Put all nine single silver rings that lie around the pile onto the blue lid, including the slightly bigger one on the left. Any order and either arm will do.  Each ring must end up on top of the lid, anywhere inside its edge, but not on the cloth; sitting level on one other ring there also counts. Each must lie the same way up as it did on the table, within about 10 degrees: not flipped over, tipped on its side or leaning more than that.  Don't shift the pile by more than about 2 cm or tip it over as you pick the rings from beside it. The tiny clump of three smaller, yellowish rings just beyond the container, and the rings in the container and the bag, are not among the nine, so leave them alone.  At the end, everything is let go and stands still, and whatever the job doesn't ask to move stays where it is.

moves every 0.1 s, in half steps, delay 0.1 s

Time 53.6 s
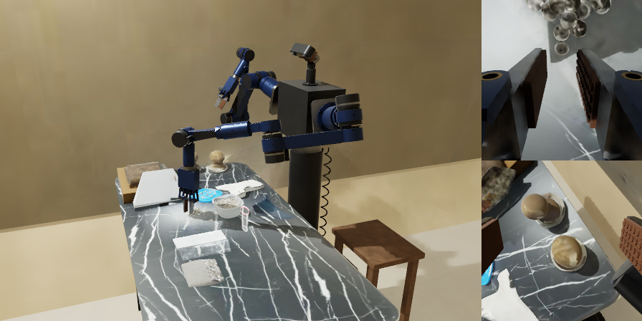C520 R468634819449583480522535591075 L445707655496600495588501453020

hold
hold
L500506500
L500512500501500503500
L500514500
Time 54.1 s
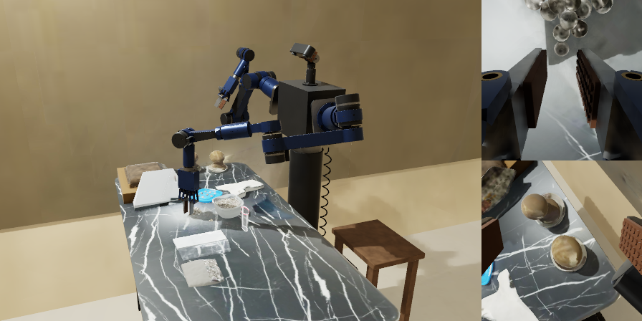C520 R468634819449583480522535591075 L445708656496600496588502453020

L499512497
L499510497
L500510500
L500506500499500502488
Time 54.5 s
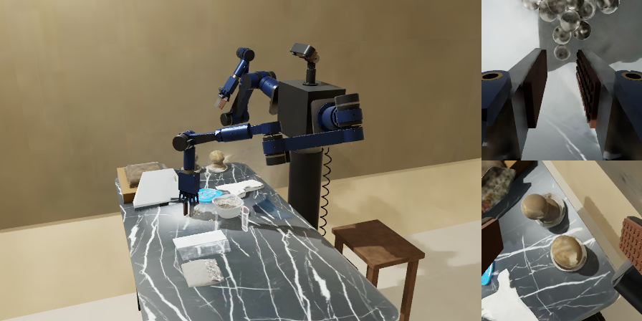C520 R468634819449583480522535591075 L445711655495600496588503453020

L500502500499500502488
L502500501500500500493
hold
hold
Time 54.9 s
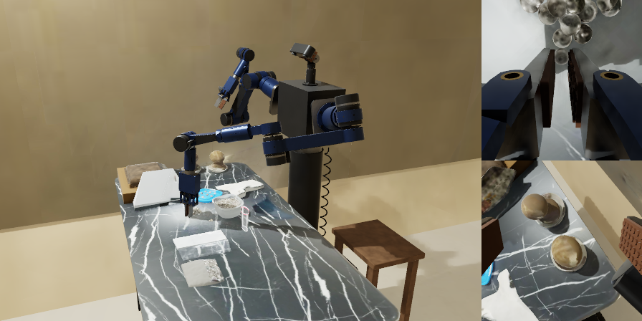C520 R468634819449583480522535591075 L445712656494600496588503452009

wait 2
L501480503501500498500
L502458505499500496500
L515456535
L527462565
L544474597
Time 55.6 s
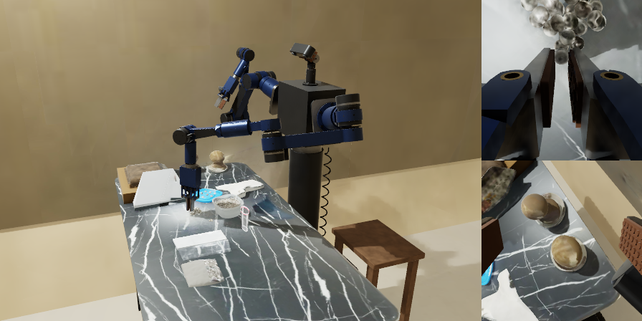C520 R468634819449583480522535591075 L448705660496600495588501453009

L552484621
L554500626
L552514621
L540522589
